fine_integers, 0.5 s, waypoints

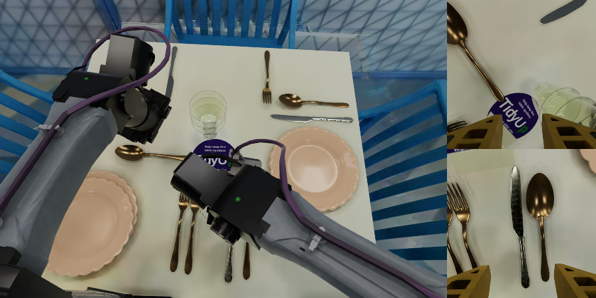R 194 2 137, 17 -3 -98, -15 -99 0, 45. L 376 175 163, 35 -4 -94, 82 -47 33, 25. Camera 93 25 698, 38 1 -92, 2 -100 0
19371,196,13671,31086,-2350,2718,4482,37574,17512,16259,24834,14847,4152,2547

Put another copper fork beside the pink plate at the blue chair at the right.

19770,9997,10486,31311,-972,1687,4962,40053,21472,16010,25453,15444,3277,2602
